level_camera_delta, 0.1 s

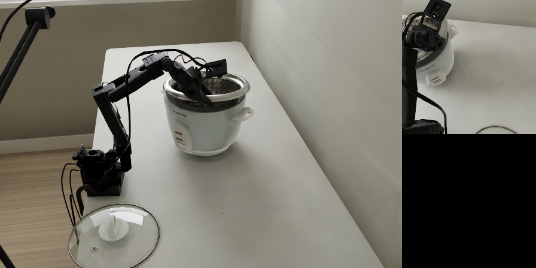R 19 461 842, 64 75 18, 3 20 -98, 16. Camera 661, 0 56 83, 100 0 0

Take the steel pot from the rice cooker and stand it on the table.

R491480496512511497485
